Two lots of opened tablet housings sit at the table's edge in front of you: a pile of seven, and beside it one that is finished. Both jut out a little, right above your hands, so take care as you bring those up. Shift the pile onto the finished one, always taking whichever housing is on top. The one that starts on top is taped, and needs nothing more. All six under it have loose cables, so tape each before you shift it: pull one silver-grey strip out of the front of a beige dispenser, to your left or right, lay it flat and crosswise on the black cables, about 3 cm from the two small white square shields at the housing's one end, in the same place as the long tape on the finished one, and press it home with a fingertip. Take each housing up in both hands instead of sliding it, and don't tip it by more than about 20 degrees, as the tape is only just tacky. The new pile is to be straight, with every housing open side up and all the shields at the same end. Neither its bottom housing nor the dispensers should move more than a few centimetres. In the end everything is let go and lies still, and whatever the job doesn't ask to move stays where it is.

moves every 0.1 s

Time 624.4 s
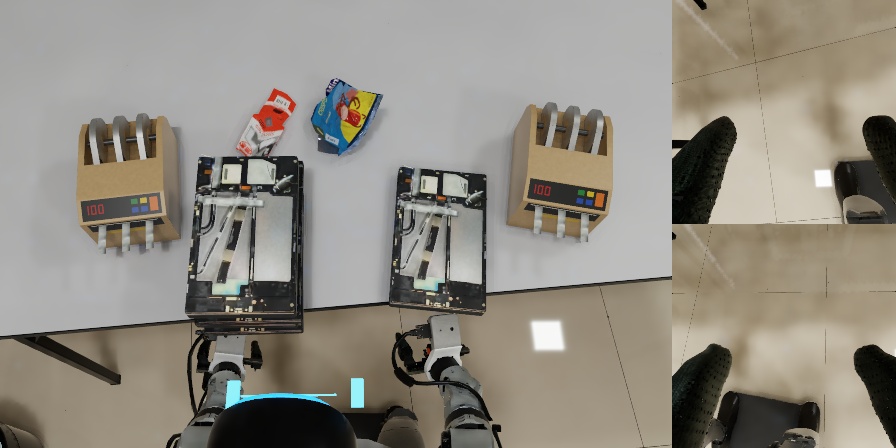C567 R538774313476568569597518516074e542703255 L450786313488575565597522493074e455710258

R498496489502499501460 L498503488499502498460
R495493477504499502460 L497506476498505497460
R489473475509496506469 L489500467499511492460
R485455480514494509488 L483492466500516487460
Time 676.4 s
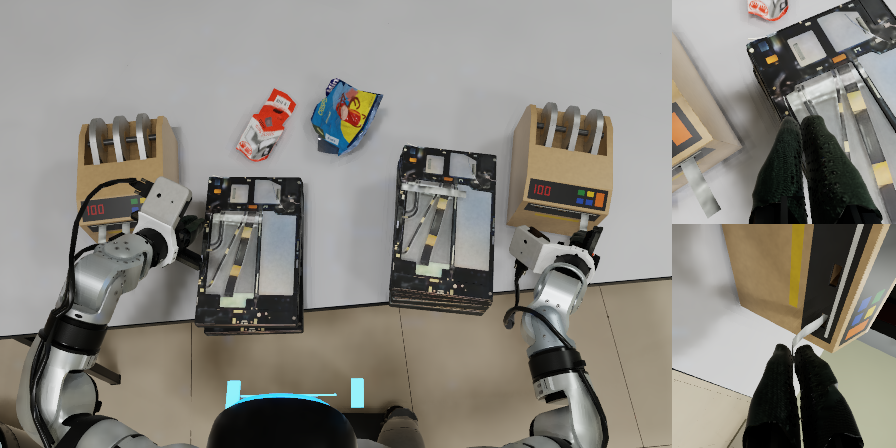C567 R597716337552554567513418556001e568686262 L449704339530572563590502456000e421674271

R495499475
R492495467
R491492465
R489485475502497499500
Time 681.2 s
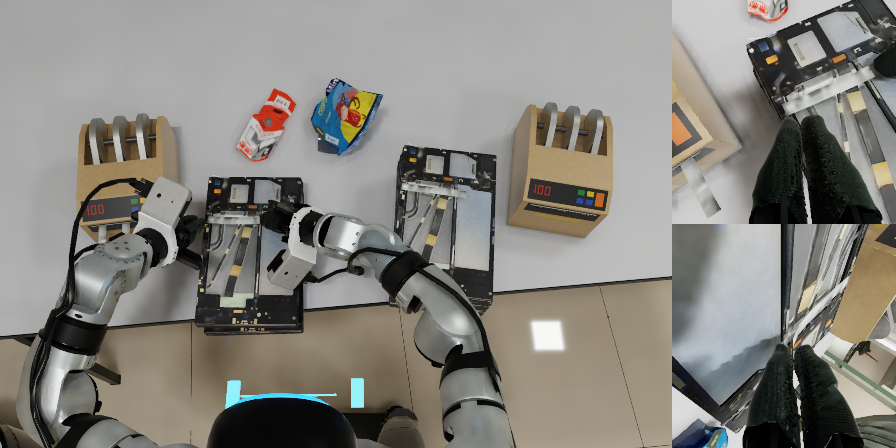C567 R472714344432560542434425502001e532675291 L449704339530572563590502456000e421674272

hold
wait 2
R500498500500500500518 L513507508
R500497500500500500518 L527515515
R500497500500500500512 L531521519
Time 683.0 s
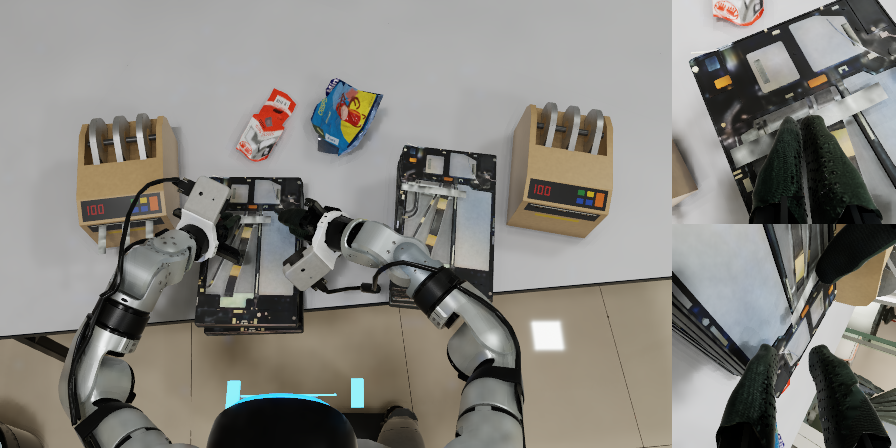C567 R480710341430556545454417532018e544681287 L461715345531571563590501456000e428681277

R508488495478525528500 L498519490494500503500
R509490495477526527500 L498519489493500503500
R508491494477527526500 L498518490493500503500
R508493492478529524500 L499512493495500502500
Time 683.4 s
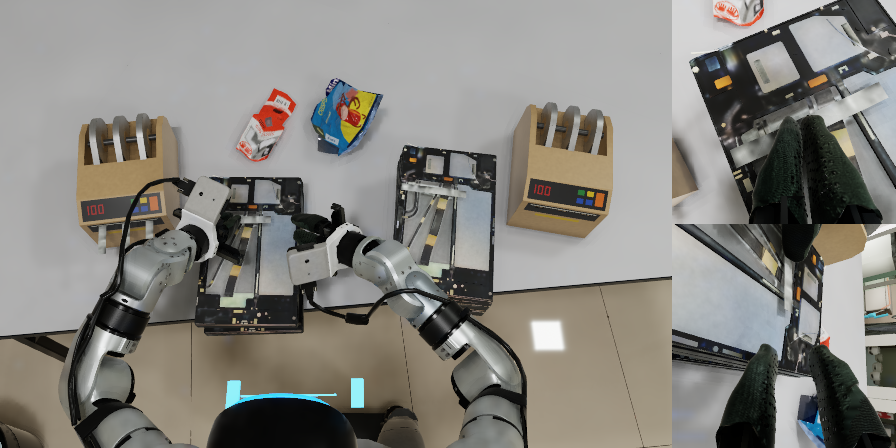C567 R484709339430548553496424564018e546690279 L461715345531571563590501455000e428681277

R510495491478530522500 L501506497498500501500
R511498489479531520500 L501500499499500501500
R512500488479532518500 L502494501501500500500
R511503487481529515500 L501491500
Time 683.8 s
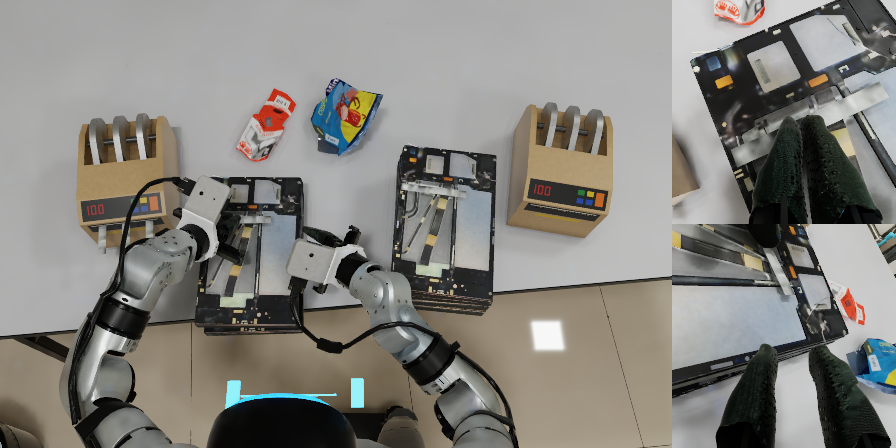C567 R487710334440549563539449577018e541698271 L460715345530572563590502456000e428681277

R511504489483527512500 L500487501
R508505492488520507500 L493487497502499497500
R505506494492514505500 L486488493504498493500
R504504497497508502500 L473493485508495487500
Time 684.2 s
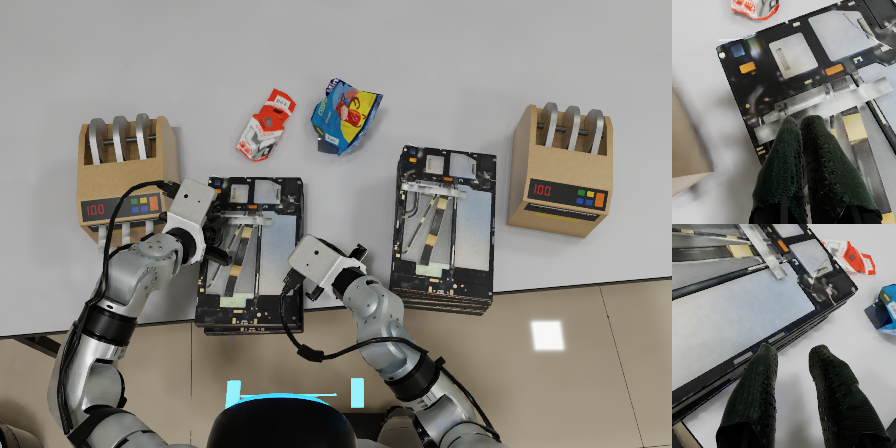C567 R489712332449554567560466572018e535700267 L455714343530571564591498459000e424680273

R501501498500503500500 L467494481511494482500
L468491482513494482500
L472488485513495484500
R499498499 L483488492512496488500
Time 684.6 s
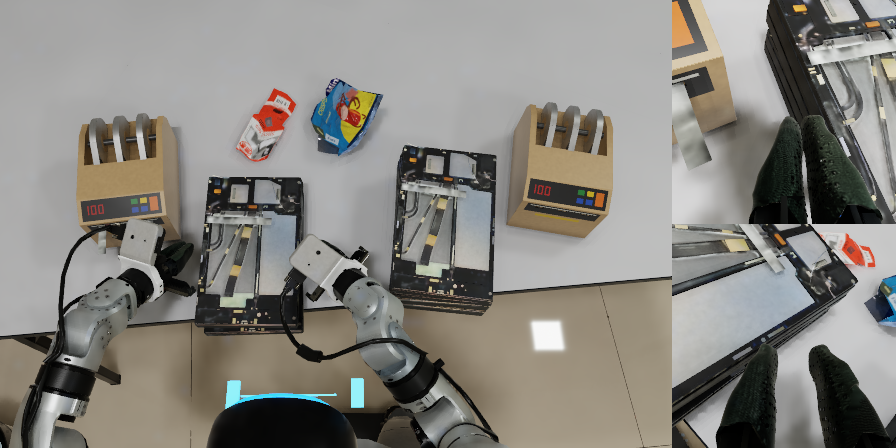C567 R490712332451554568562467571018e534701267 L442716334535559573593484467000e417682257

R498498499 L490490497510497492500
R498499499 L497491501507499496500
L499494501504500498500
L500496501
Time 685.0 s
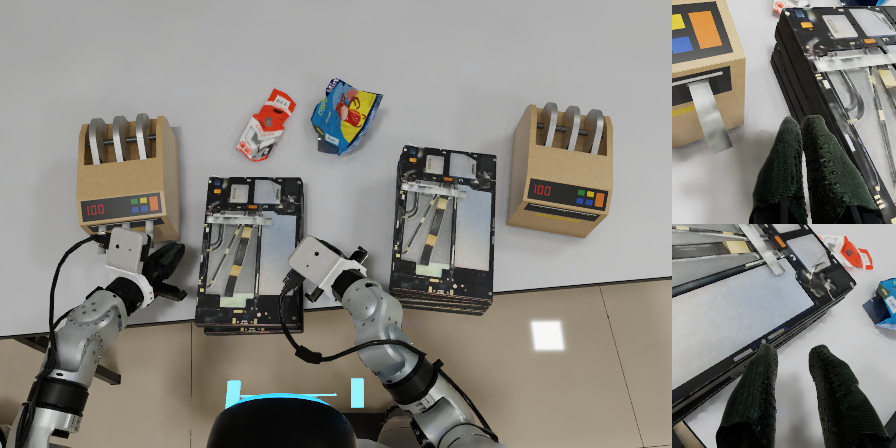C567 R489712332451554568561465571018e534701267 L441714333537552577593482468000e416682253

hold
hold
hold
R500509505500500500482 L500508506500499500529
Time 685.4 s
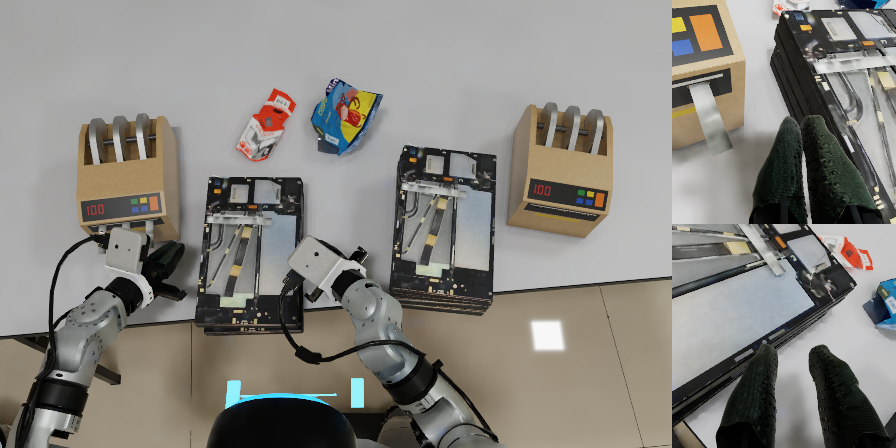C567 R489712332451554569561465571012e534701267 L441714334537551578593482468004e416682253

R501518511500500500482 L500517511500499500529
R501523511499500501495 L500522511499500500520
R499522507 L499524506
R495513503 L502515502
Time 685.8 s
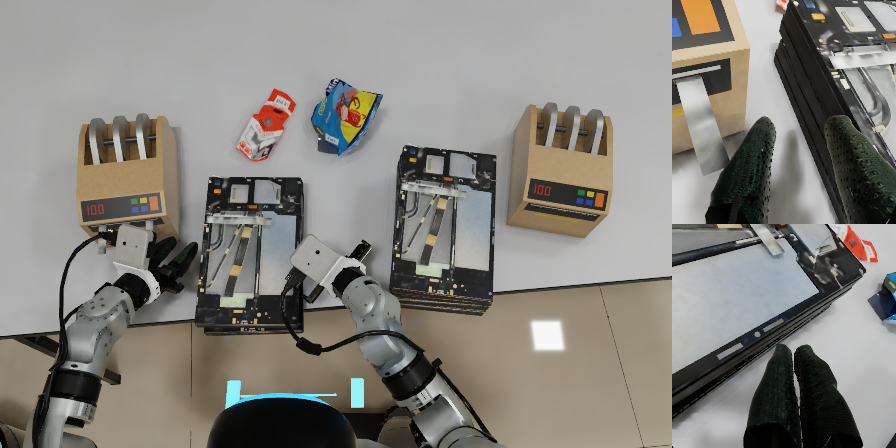C567 R490719335451554569561464571000e534701266 L441720337537551578593480468028e419686256

R493505501 L505507500
R488499499499499502500 L511500499500501500500
R484496497500497502500 L516499499500503498500
R483495495499496503500 L517499498500504497500
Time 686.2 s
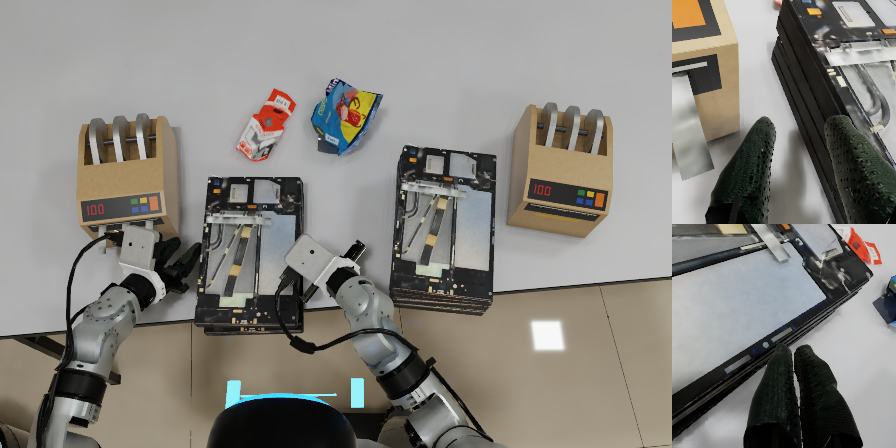C567 R488719335451553569562465570000e532701266 L442721337537551578593482468028e419687256

R481494493500494504500 L519500496499505495500
R481493494500494504500 L519498497500505495500
R481492494501494504500 L519497497500505495500
R486478494501493504500 L523483498500505495500
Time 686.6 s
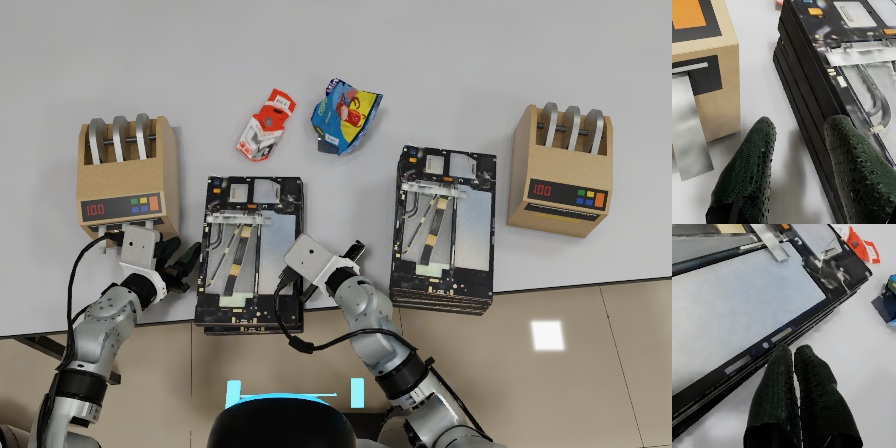C567 R488719335452554570562465570000e533701266 L443721337535551578594482469028e419687257

R490465495501493504500 L527469498501506495500
R511455497502494504500 L547458500502507494500
R530454499502495504500 L565455502502508494500
R543462500501496503500 L579463502501509493500
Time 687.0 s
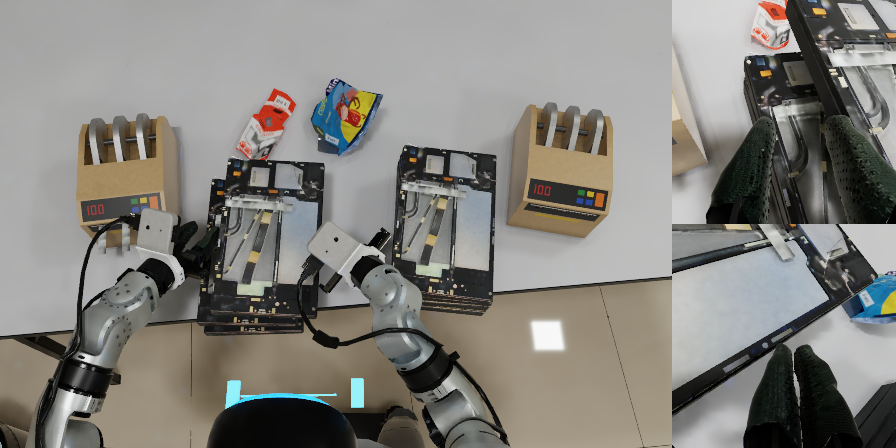C567 R496709336453553570562464570000e538699269 L451710339536550579593482469028e419685260

R543468500501496504500 L579473500500509495500
R543475500500496505500 L578484498498509496500
R543478501501496506500 L579486497498509497500
R545480503502496505500 L579489497499509497500
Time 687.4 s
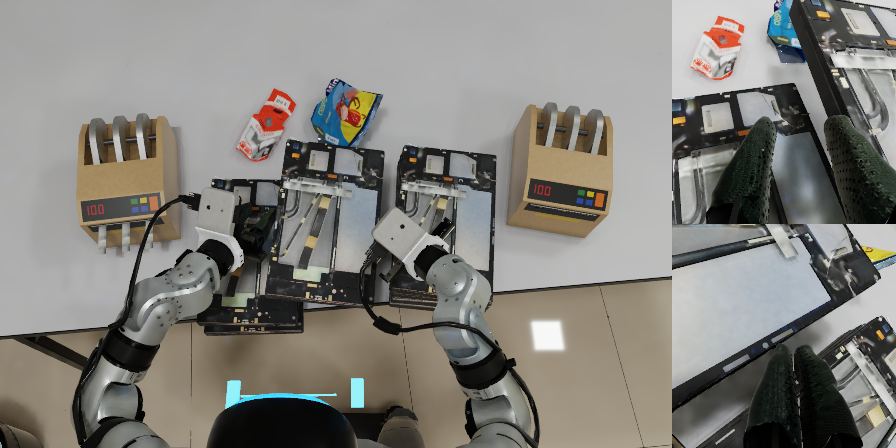C567 R520702338456554572565464567000e552696268 L476701343538548579592481467028e430689273

R546482504503496505500 L580491497499510497500
R547484505503495505500 L581493497499510497500
R548484506503496505500 L582493497499510498500
R549486506503496505500 L583494496500511498500
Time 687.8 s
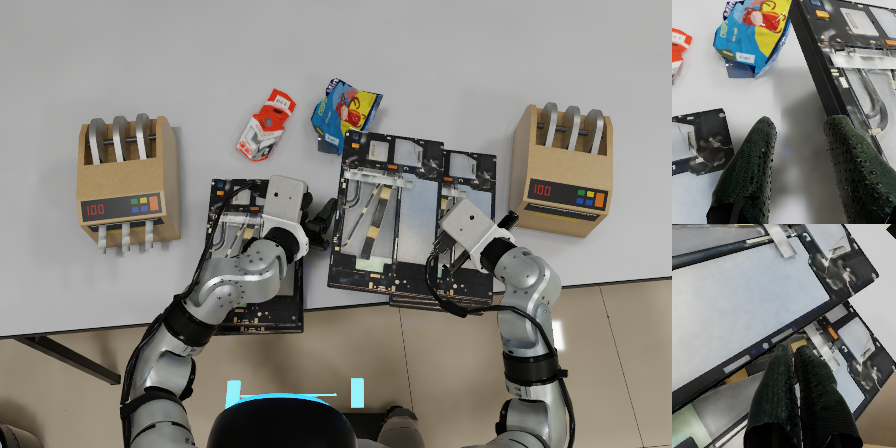C567 R540700340458554573566464565000e560692264 L495699346540548578592481465027e444690282

R549488506503496505500 L583496496501511498500
R546495506504496504500 L578502496501510498500
R542499507504497504500 L572505496502510499500
R525503506504496504500 L553509495502509499500
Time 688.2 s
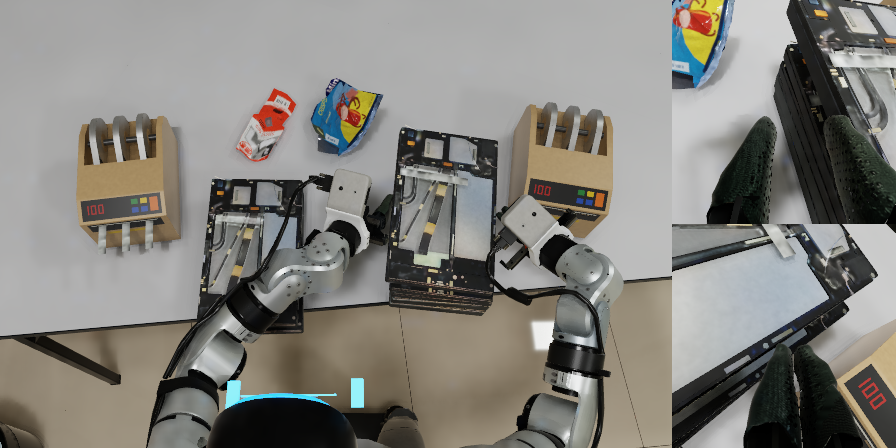C567 R561702341460554574568464564000e566687264 L516701348542549576591481463027e460688287

R512505504504496504500 L538510495503508499500
R496500502504497504500 L519504493503506499500
R489494502504498503500 L509497493503505498500
R489489502505498502500 L509491491503506498500
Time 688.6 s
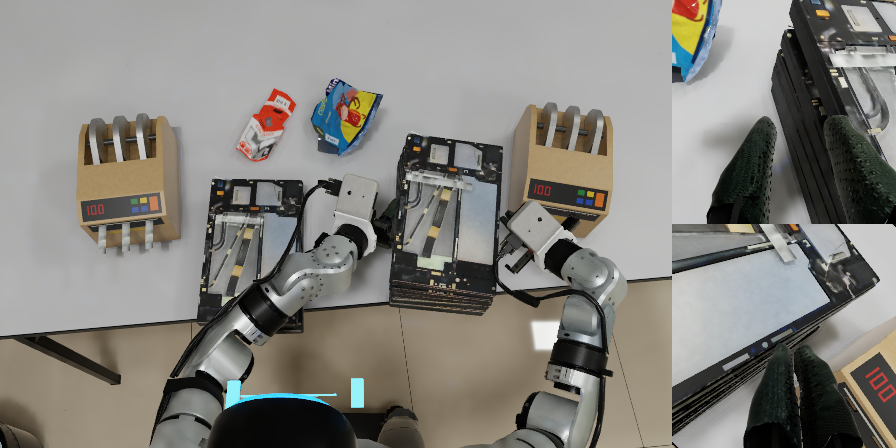C567 R563706342457553573567464565000e566687264 L518707349541549576591482462027e462689287

R494489502504499502500 L515489491503507498500
R497490502503499502500 L518489491502507498500
R497490502502499502500 L518490491502506497500
R497490502503499502500 L518490491502506497500
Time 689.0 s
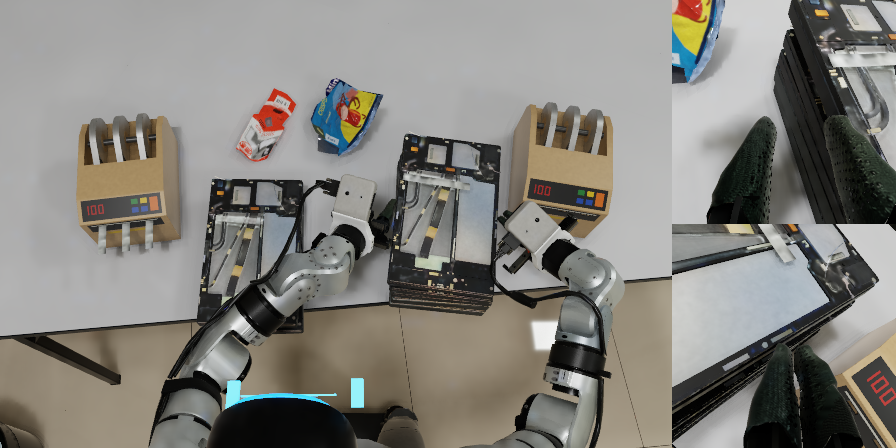C567 R562706342458552574568464564000e565688264 L518707349542549577591483462027e461689287

R497490503503499502500 L518489492502506497500
R496491502503498502500 L517491492502506498500
R495494501502498502500 L515493493501506498500
R494496501501497502500 L513495493501505498500
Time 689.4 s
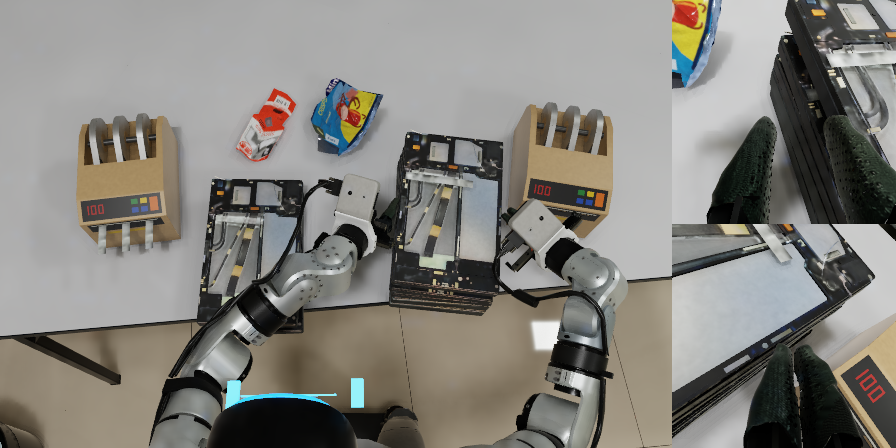C567 R563704342459551575569463563000e566687264 L519706349542548577590483461027e462689287

R494497501501497502500 L512495493501505498500
R494497500501497502500 L512495493500504498500
R493497500 L512496494500504498500
R493497500 L511496494500504498500
R493497500 L511496494500504498500
R493497500 L511496494500504498500
R493497500 L511496494500504498500
R493497500 L512496494500504498500
R493497500 L511496494500504498500
R493497500 L511496494500504498500
R493497500 L512496493500504498500
R493500502501496501500 L513500493500504497500
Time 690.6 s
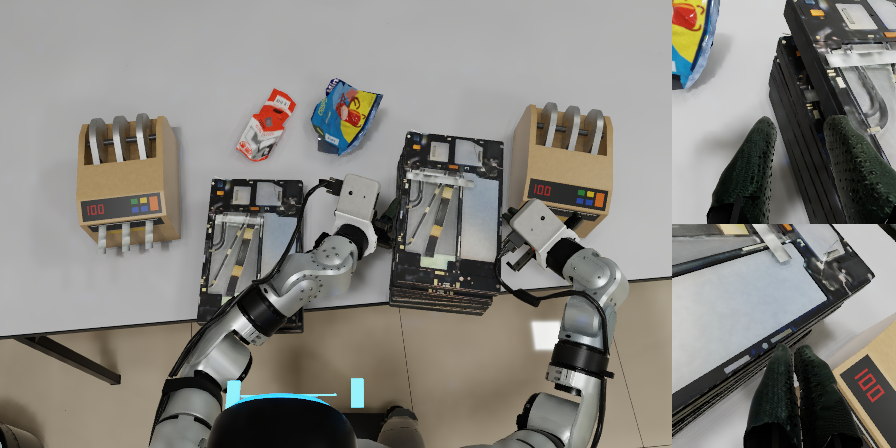C567 R564704342459551576569463563000e566687264 L519705349543548577590483460027e462689287

R492504503501496501500 L515503492500504497500
R492508502500496501500 L515506493500504497500
R492510502500496501500 L514509493500504498500
R492509501500496501500 L512508493500504498500
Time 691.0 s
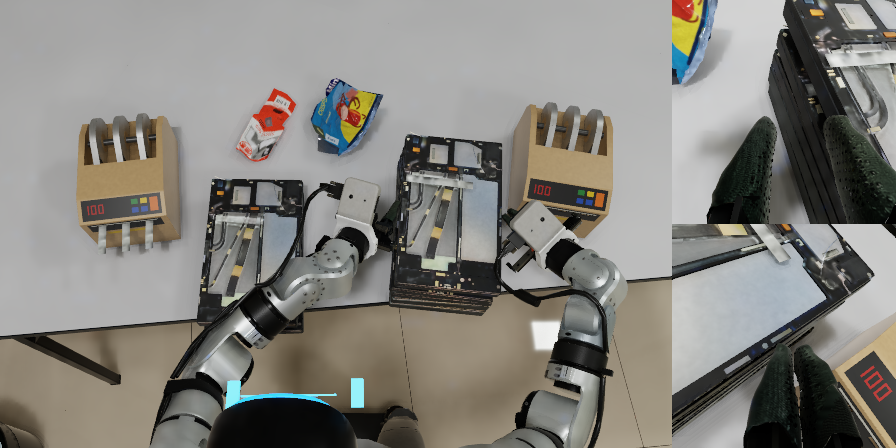C567 R564707343458550575569464563000e565687265 L519708349542547577590482461027e462690286

R493508500500497500500 L511507493499504499500
R494505500 L507505495499503500500
R496504500499499499500 L503504498
R499503499499500499500 L499503499500502501500
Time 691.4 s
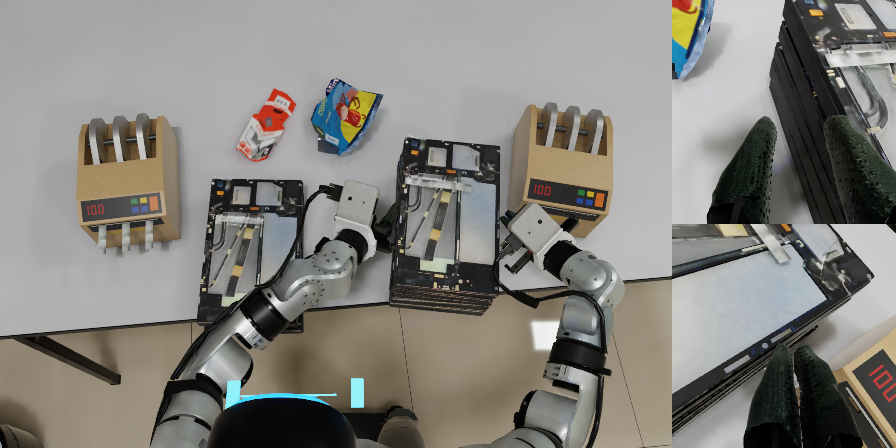C567 R564708343457551575568464563000e565688265 L519710349543548577590482461027e461690286

R501502499499501499500 L494503502
R504495497 L484501502501502505500
R506487494499502500500 L474500503502502509500
R503478493500503501500 L458505507503503518500
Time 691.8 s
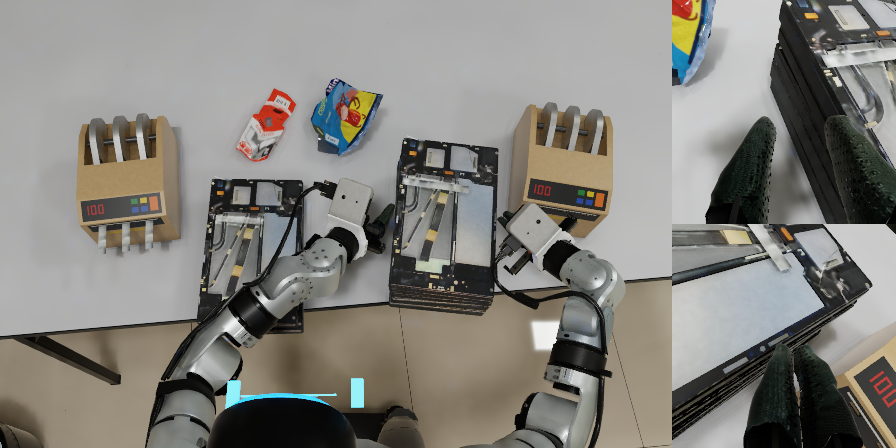C567 R562706341456551574567464565000e565688264 L516709348547548574588486454028e457689286

R499473493500504502500 L445512512503504526500
R485476495499503503500 L441514513501504532500
R474479496499502503500 L443514512499504535500
R463488497499501502500 L443512510496502538500
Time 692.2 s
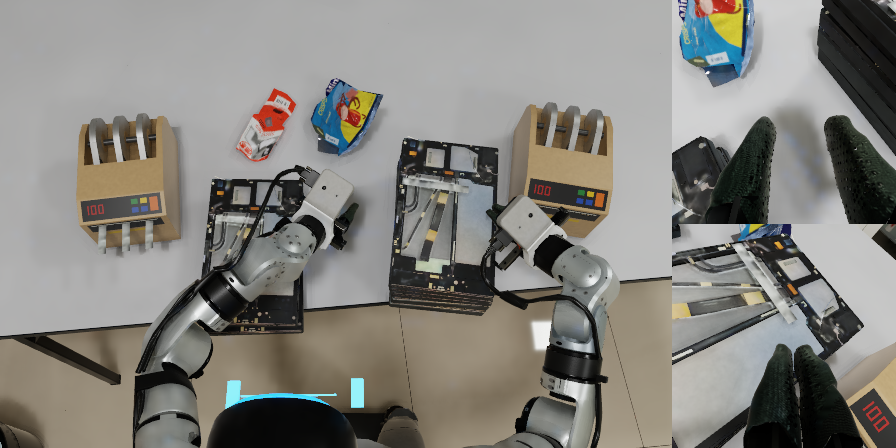C567 R553696340453548574567465565000e565689263 L502711351537561570581516444028e450681290

R459495498498501502500 L441512508494500539500
R457501499498501501500 L439508503492498540500
R459505499498501499500 L438505499492497541500
R459510499498501498500 L437500494492495540500
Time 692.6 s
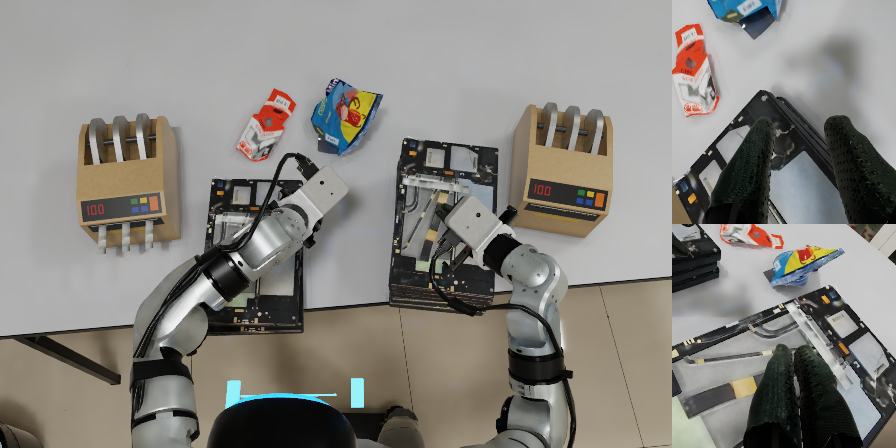C567 R535695339447546572566468568000e560692265 L488712350511577563563543436028e452670293

R459513499497501497500 L436498491493494539500
R460517498497501497500 L433496487494494537500
R461519498498502497500 L432494485496494535500
R461522497498502496500 L430493483498495532500
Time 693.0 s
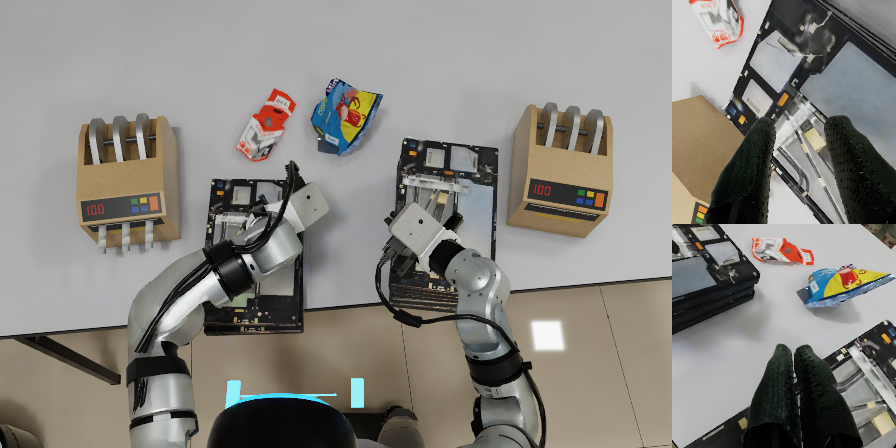C567 R517699338445547569563470571000e552696268 L470711343479580556542559431028e451663294

R461522497499502495500 L429492483499496530500
R462525496498503494500 L428496481500497526500
R463527496498503494500 L429500479500498524500
R467529495498504494500 L432503482502499520500
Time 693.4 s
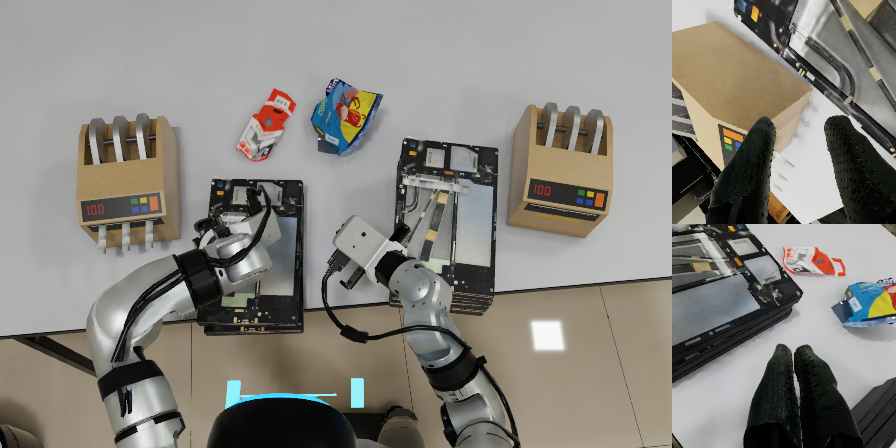C567 R500705335445549568562470573000e543699268 L448711336457572554524567429028e442659291

R471531495499504493500 L437502487503500517500
R478529494499504493500 L450504497504500512500
R483527495499504493500 L460506505505500509500
R491522496500503494500 L469507512505500506500e495494496
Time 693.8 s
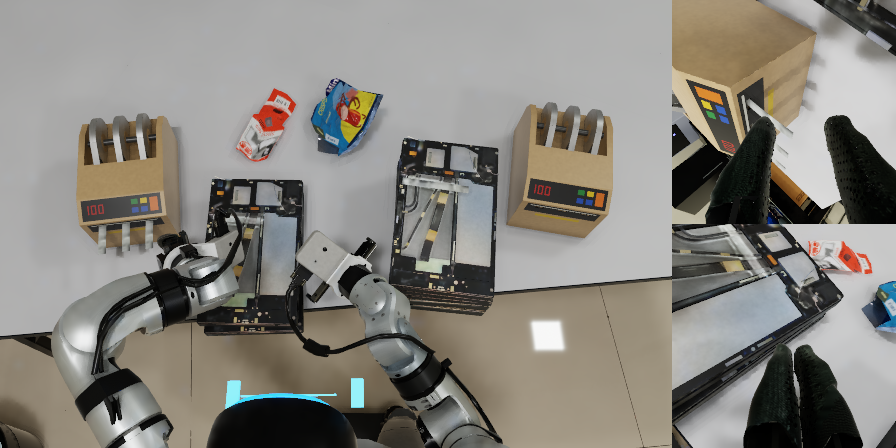C567 R490713333447551568562468572000e536701266 L435715332451568555514568428028e435658287

R496519497500503495500 L472506516505498504500e500494499
R501514499500503496500 L477502512504497504500
R503509500500503497500 L481498509505497504500
R505506501500502497500 L485493507505497504500
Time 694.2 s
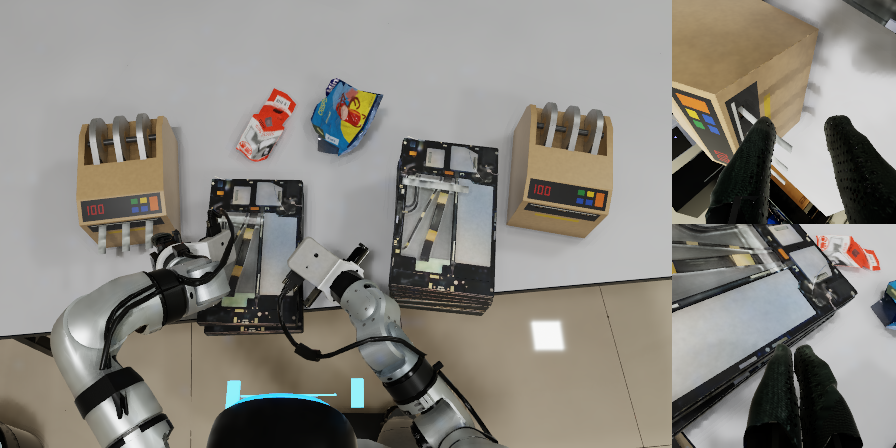C567 R488716332449552568562467571000e534701265 L432718334452568555513568428028e435657287

R505506500500502497500 L486492507505497503500
R505506500500502497500 L486492507505496503500
R505506500499502497500 L486491507506497503500
R504504501500502497500 L489493505505498503500
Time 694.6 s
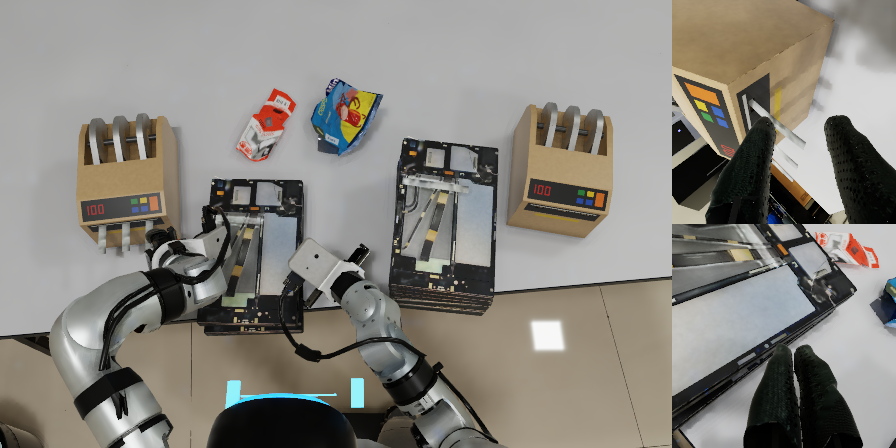C567 R489716332450553569562466571000e534701265 L429716336449565557513571430028e435657287

R503503500 L494497502502499502500
L497499501
hold
hold
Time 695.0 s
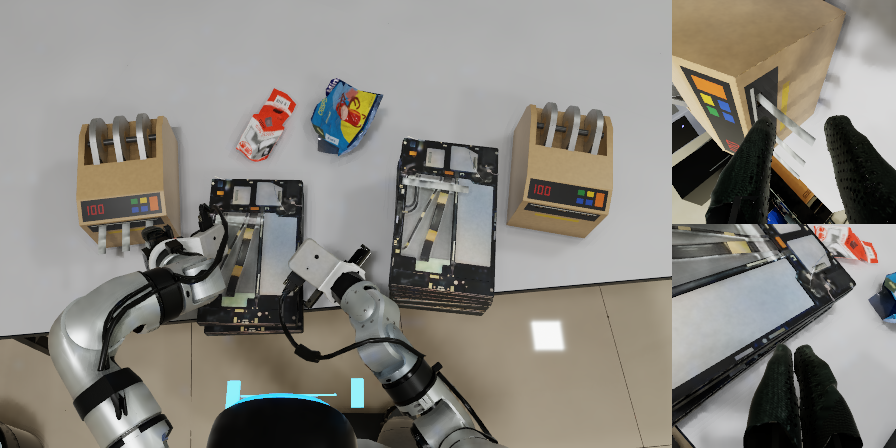C567 R489717333452554569562465570000e534701265 L428716336448564557512572431028e435657287

hold
L499500499500500500472
L497499498500500500472
L498499498500500500486
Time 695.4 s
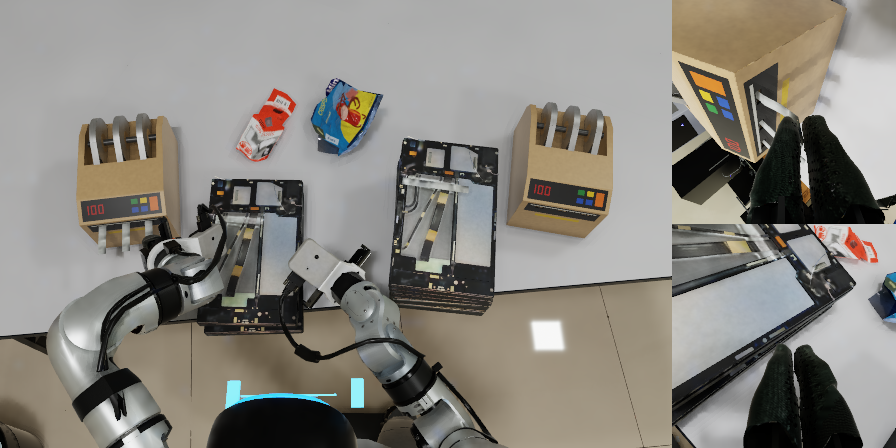C567 R489717333452554569562465570000e534701265 L428716336448564557513572432002e434657286

hold
L501499486
L502498473
L505499461499498499499
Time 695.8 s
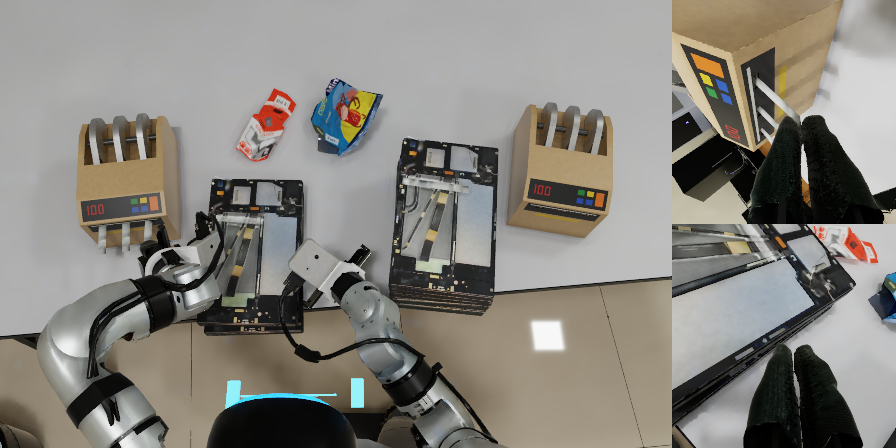C567 R489717333452553569562465570000e534701265 L428714331448561559512574434001e431657284

L506500455497498499500e487498489
L510494468500501496500e490490489
L512491479503503492500
L520488494510508484500
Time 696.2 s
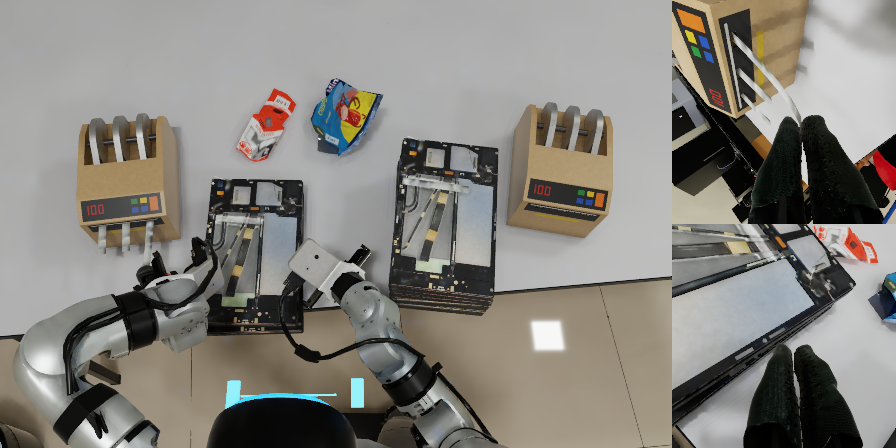C567 R489717333452553569562465570000e534701265 L429711322451563561517575436001e426656279

L529483505516512477500
L538476519519519474500
L544474526518524474500
L545475532513530481500
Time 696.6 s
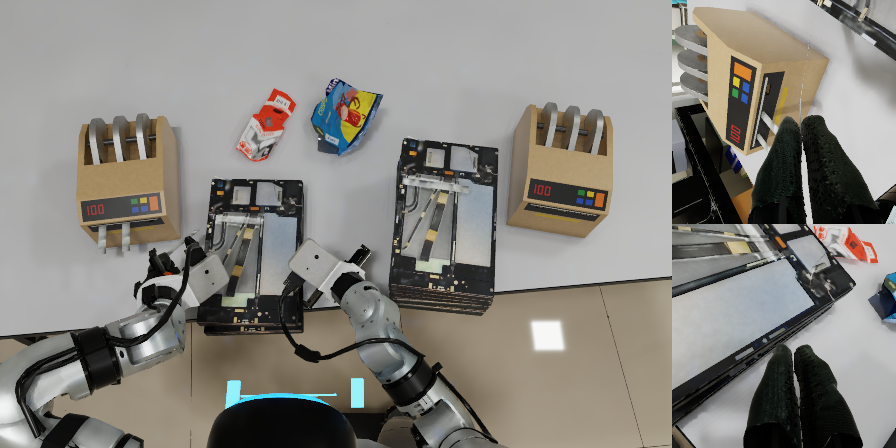C567 R489717333452553569562465570000e534701265 L439705327482560578530579446001e419654269

L544477534508535487500
L538484532502538499500
L530489530499539508500
L523494525497539517500
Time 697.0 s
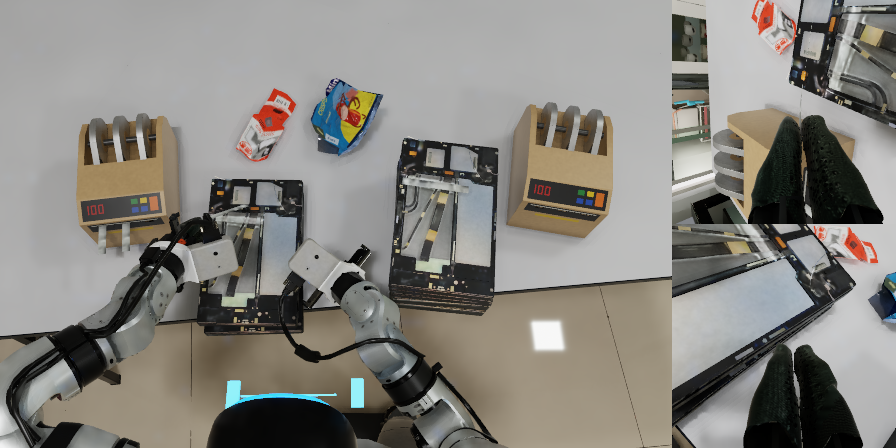C567 R489717333452553569562465570000e534701265 L451700338519559579507579439001e418653267

L519496522497539522500
L514498517500538525500
L512499514501538525500
L511498510504538524500
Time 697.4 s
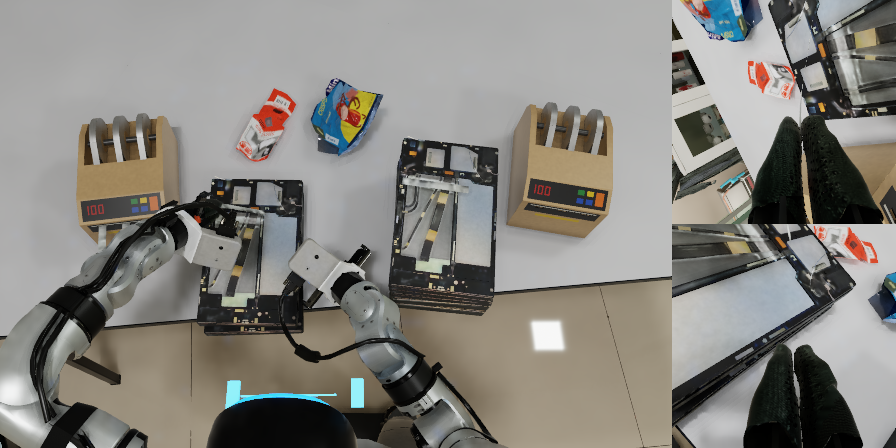C567 R489717333452553569562465570000e534701265 L457700344535567565456573448001e423652274

L508497508506538523500
L510498504508538520500
L508498503510537518500
L508500500510531512500
